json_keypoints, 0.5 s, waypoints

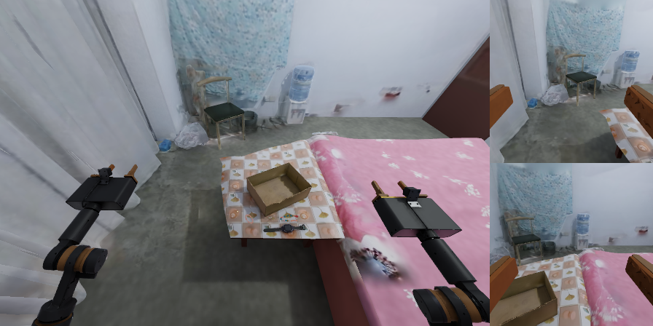R 547 -439 475, 100 -2 0, -2 -100 1, 72. L 629 420 462, 100 -1 1, -1 -100 0, 72. Base. Camera 228 -1 875, 72 0 -69, 0 -100 0
{"right": {"points": [426.8, -437.2, 474.6, 547.7, -393.4, 474.2, 545.9, -485.4, 475.5]}, "left": {"points": [509.5, 420.6, 460.9, 629.1, 373.9, 462.4, 629.7, 465.9, 462.3]}, "base": [0.0, 0.0, 0.000]}

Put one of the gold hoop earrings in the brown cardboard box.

{"right": {"points": [426.8, -437.2, 474.4, 547.6, -393.4, 474.0, 545.9, -485.4, 475.3]}, "left": {"points": [509.5, 420.8, 461.0, 629.1, 373.9, 462.4, 629.8, 465.9, 462.4]}, "base": [23.4, 9.6, 0.000]}
